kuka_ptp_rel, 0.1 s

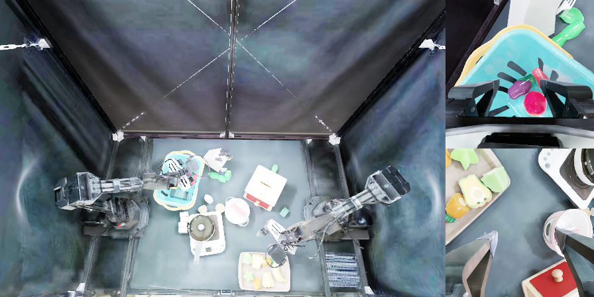R joints 27 -22 42 -17 38 -15, -118 -148 159, -9 54 -84, 63 68 37, 62. L joints 21 -13 49 48 32 -45, 199 188 104, 54 -30 -79, -78 -54 -32, 62. Camera -231 37 1233, 44 -1 -90, 1 -100 2

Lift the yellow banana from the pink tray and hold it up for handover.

R: PTP_REL {A1 2.42, A2 2.98, A3 -2.15, A4 2.08, A5 3.85, A6 -5.88}
